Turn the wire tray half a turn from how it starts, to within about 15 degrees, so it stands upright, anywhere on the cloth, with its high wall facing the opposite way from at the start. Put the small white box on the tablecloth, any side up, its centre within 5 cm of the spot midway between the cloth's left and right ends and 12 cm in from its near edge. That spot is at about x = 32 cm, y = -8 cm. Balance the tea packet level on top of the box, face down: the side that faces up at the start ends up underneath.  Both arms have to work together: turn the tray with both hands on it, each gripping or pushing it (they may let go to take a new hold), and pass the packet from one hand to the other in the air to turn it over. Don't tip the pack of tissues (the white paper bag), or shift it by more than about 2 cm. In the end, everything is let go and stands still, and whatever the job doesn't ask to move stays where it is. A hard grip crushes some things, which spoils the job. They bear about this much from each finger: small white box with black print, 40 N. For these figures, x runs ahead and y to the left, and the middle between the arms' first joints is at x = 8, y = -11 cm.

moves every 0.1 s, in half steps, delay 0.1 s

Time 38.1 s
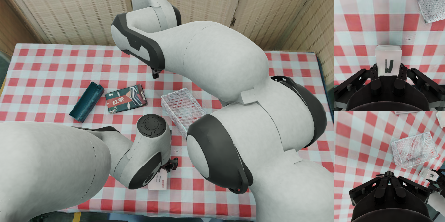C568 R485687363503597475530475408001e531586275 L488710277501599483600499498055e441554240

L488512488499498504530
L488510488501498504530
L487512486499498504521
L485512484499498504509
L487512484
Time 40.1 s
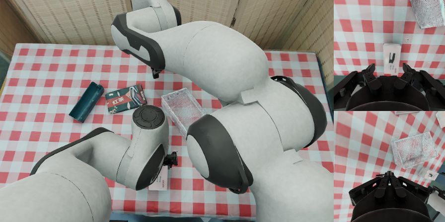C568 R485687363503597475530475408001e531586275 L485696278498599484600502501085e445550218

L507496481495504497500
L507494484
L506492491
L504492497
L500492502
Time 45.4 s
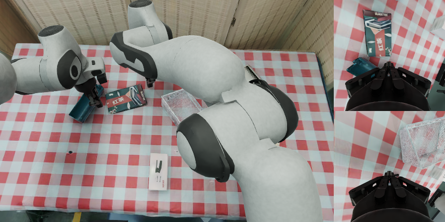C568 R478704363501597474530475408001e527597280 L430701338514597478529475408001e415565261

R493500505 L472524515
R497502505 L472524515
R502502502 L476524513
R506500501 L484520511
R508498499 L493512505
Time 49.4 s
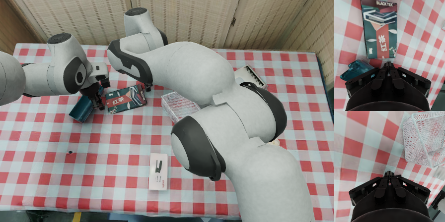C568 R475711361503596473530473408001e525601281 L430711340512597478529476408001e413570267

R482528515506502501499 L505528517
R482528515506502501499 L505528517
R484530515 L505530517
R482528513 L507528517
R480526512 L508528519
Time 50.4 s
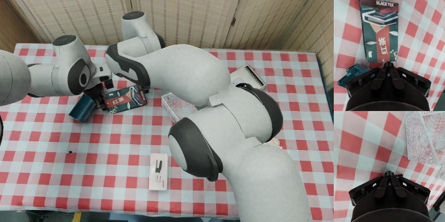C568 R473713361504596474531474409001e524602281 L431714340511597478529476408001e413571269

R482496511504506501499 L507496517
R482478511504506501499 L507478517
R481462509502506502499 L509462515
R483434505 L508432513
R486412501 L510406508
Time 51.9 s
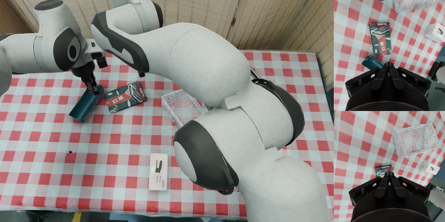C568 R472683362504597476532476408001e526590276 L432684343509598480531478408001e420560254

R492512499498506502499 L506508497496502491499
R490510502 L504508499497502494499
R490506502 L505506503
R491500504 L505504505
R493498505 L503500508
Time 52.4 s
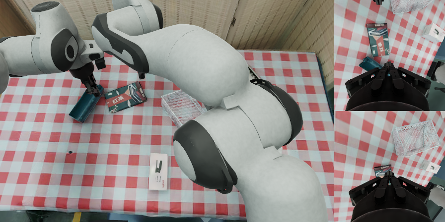C568 R472685361503597475529475408001e525591276 L432685342512597478529475408001e419560255

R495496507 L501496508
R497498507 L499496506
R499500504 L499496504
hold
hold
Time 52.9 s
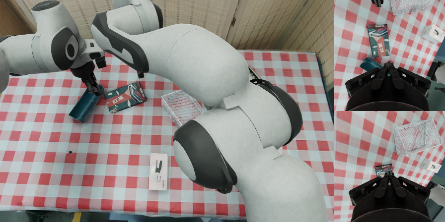C568 R471685362502597475529476407001e525591276 L432685343512597478529475408001e419560255

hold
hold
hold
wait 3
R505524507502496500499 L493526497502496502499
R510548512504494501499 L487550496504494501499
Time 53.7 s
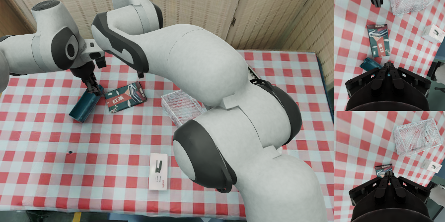C568 R471685362502597475529476407001e525592277 L432685343512597478529475408001e418561256

R516572520504492501499 L481574495507492503499
R524586520506488501499 L476592492507490503499
R530590521506486501499 L475598488507490505499
R532588521506486499499 L476596490507490507499
R529580513506486499499 L482590493508490509499
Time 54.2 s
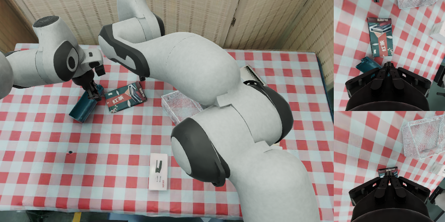C568 R472700366500598478533480408001e525597279 L429699342515597481534477409001e415564261

R524570508506486499499 L489578496508492511499
R519556503508486497499 L493562497508494511499
R514544498506488497499 L500548500506496509499
R511534494503490495499 L502536502506498509499
R511520492503492495499 L500522502505498507499
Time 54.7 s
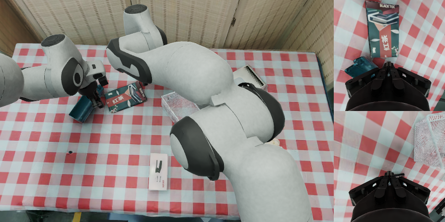C568 R472711368499598480536482408001e524602282 L429712342515598484538479410001e413569266

R507514493503492495499 L501518504503500508499
R504512491503492495499 L501516504503500508499
R504510491503492495499 L499512504503500508499
R504512491503492495499 L499514508505500507499
R504514491503492495499 L499514508505500507499
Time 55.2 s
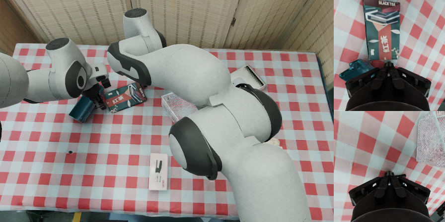C568 R472713367499598481536482409001e524604282 L430714342515598484538479410001e413570268

R507514493503494493499 L499516508505500507499
R507516493503494493499 L499518508503500508499
R507514493503494493499 L499520508503500508499
R507518493503494495499 L499522508503500508499
R507518493501494496499 L499522508503500506499
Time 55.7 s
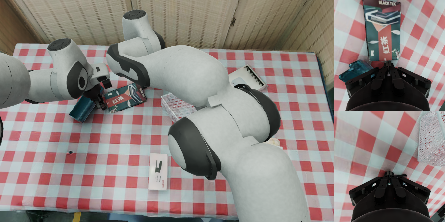C568 R471714367499598481537482409001e523604282 L430714342514598484538480410001e414571268

R507518493501494496499 L499522508503500506499
R507516493501494496499 L499522508505500505499
R507516493501494496499 L499522508505500505499
R507518493501494496499 L499522508505500505499
R507518493501494496499 L499522508505500505499
R507518493501494496499 L499522508505500505499
R507518493501494496499 L499522508505500505499
R507518493501494496499 L499522508505500505499
R507516493501494496499 L499522508505500505499
R507516493501494496499 L499522508505500505499
R507518493501494496499 L499522508505500505499
R507518493501494496499 L499522508505500505499
R505510493501494496499 L501514508505500505499
R504504491501494496499 L504506509505500505499
R500504490501494496499 L506504511505500505499
R496502489501494496499 L510504512505500505499
R494502487501494496499 L513504514505500505499
R491502483501494496499 L517504517505500505499
R491502483501494496499 L515504518505500505499
R491502483501494496499 L515504516505500505499
R491502485501496496499 L513504514
R491502485501496496499 L511504514
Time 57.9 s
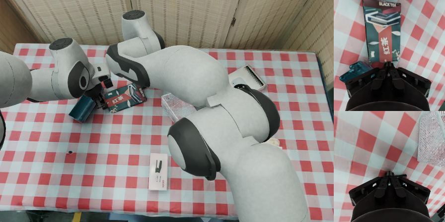C568 R471714367500598481537483409001e523604282 L431714342513598484538480410001e414571268

R493502485 L511504514
R493502485 L511504514
R493502485 L511504514
R493502485 L511504514
R493502485 L511502514
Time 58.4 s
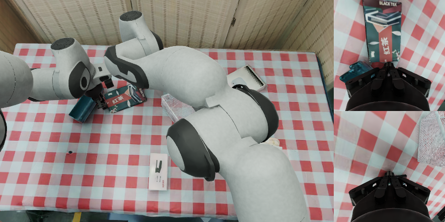C568 R471714367502598482539483410001e523604281 L431714342512598484539481410001e415571268

R493502485 L511502514
R493502485 L511502514
R493502485 L511502514
R493502485 L511502514
R493498485 L511500514
R493494485 L511496514
R493490485 L511490514
R493484485 L511484514
R493474485 L511474514
R493464485 L511464514
R493464485 L510466512
R493468483 L512466510
R494474479 L514470508
R496480476 L513472506
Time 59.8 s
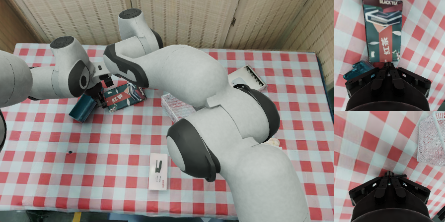C568 R470712368502599484539484409001e523603281 L431713343511598485539481410001e415570268

R496484476 L513474504
R496484476 L513474504
R496484476 L513474504
R496484476 L515476503
R496486478 L515478503
R494488479 L515480503
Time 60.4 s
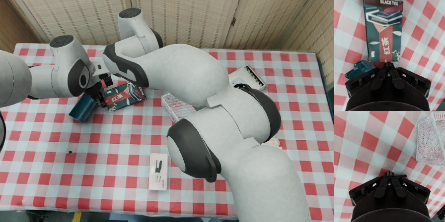C568 R470711367502599484539484409001e523602281 L431712343511598485539482410001e415570267

R494488481 L515482503
R494488481 L515482503
R494488481 L515482503
R494488481 L515482503
R494488481 L515482503
R494488481 L515482503
R494488481 L515482503
R494488481 L515482503
R494488481 L515482503
R495460474496504501499 L514454501502502500499
R496434468496506501499 L512426500502506500499
R497408462496508501499 L512402498502508500499
R498390458496510501499 L511384496504510497499
R499388451494510501499 L512382490503512495499
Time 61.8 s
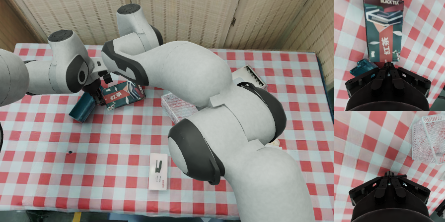C568 R471705367503599484536484408001e524597279 L430706343509598484537482409001e417567264

R502392445494512503499 L515384483503512493499
R509410427494512503499 L524402463503512493499
R516426412493512505499 L531420446503512493499
R525450394493512505499 L542446427503510493499
R532468384493512507499 L549466414503510491499
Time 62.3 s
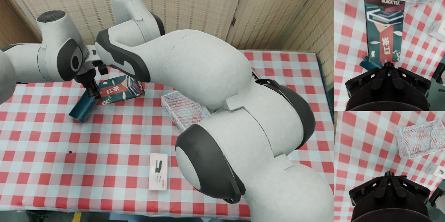C568 R474688360504599484531484406001e527584272 L431688341507598483531482407001e421559253

R520482407496510509499 L542480431503508491499
R521490405496510509499 L542488431505508493499
R521492405497512509499 L544492431505508493499
R513492425498510511499 L537492447505506493499
R518490418498512511499 L540492440507506493499
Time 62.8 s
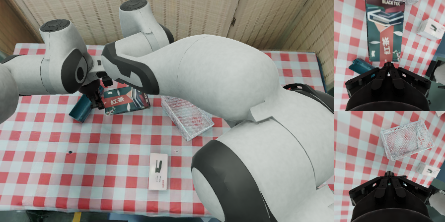C568 R480686346504598483526482405001e531572263 L437686329507598481526480405001e426554244

R521488413498512511499 L543490435507508495499
R512488431498510511499 L537490448507506495499
R516486422499510508499 L542490440507506495499
R519486415499512508499 L545490433507508495499
R510486431499510508499 L537492447507506495499
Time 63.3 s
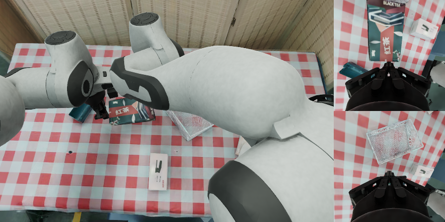C568 R486686334503598482522481404001e535564255 L442686320507598481522480405001e430552237

R514486422500510510499 L540494438508508497499
R518486418502512510499 L543492433506508497499
R510486433502510510499 L537494447506506497499
R513486426501510508499 L540494440506508497499
R516484420501512508499 L543494433507508495499
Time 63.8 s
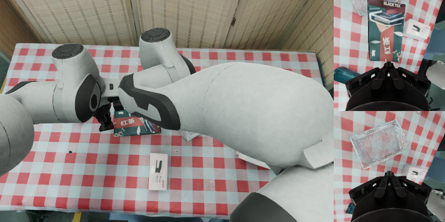C568 R492687322502598481518481404001e538559247 L447686310506598480518480404001e434550230

R507484438501510508499 L535494447507506495499
R511484429502512510499 L538494438507506495499
R514484422504512509499 L541494434508508497499
R507486440504510509499 L535494447508506497499
R512486431503510508499 L538494440508508497499
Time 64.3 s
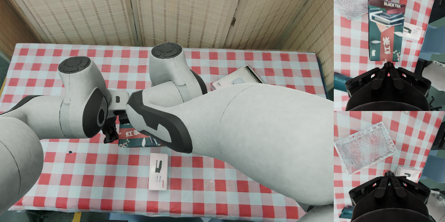C568 R498687311501598481514481403001e541554238 L452686300506598480513479403001e438549221

R513484425503512508499 L541494434508508497499
R505484440503510508499 L533496447507506495499
R508484433503510508499 L536496441505506495499
R511484427503512508499 L539494436505508495499
R504484444503510508499 L533494449505506495499
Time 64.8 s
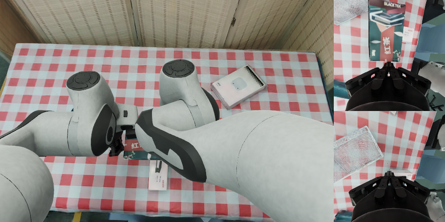C568 R503687299500598480510480402001e545551228 L457686291505598480509480402001e440549212

R509486435505510507499 L538496440506506497499
R512488431505510507499 L541496434506508497499
R504488444505510507499 L533496445505506495499
R503500449505510507499 L532510450505506495499
R498508458505510507499 L527518457505504495499
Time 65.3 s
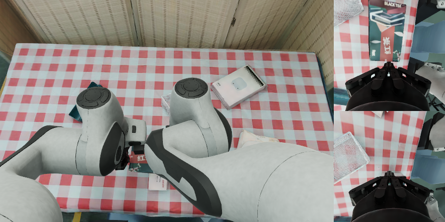C568 R509687286499598480505480402001e548549218 L463686281503598481504480402001e441550203

R497516462505510507499 L525526461503504495499
R491512475505508507499 L521522472503502495499
R487514486505506507499 L515526483503502495499
R483512495505506507499 L511528492503502493499
R482512499503506508499 L509532496503502493499
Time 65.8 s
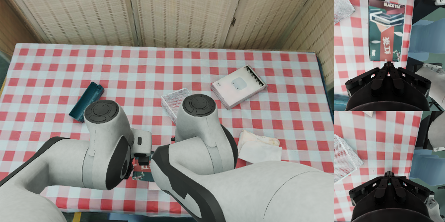C568 R511692281498598481502481402001e549549215 L465689277502598481501481402001e442551201

R480514502503504506499 L509534494501502494499
R480516502503504506499 L511536494499502494499
R480520504501504506499 L509536492499502494499
R478522504501504506499 L509536492499502494499
R479522506501504504499 L507534495499502494499
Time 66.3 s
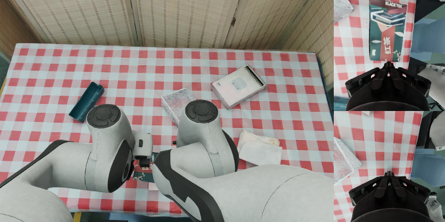C568 R512694279497598482500482402001e549549216 L465693277502598483500483401001e442550205

R477518506 L507526495499500494499
R475512509 L505520495499500494499
R475508509 L505516495
R475504511501502506499 L506512497
R475502511501502506499 L506510497
